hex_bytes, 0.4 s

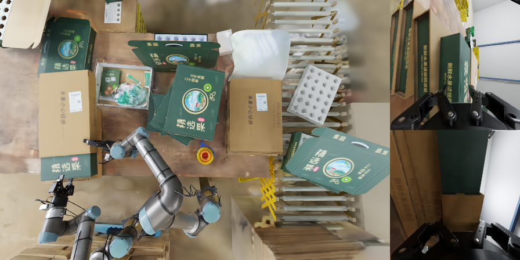R -681 961 17, -97 1 25, -1 -100 -1, 77. L -786 935 -208, -13 43 89, -6 -90 43, 63. Camera 1225, 0 100 9, 100 0 0

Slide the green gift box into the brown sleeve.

8008008008008008009597F58B098B70B7CD8106C0
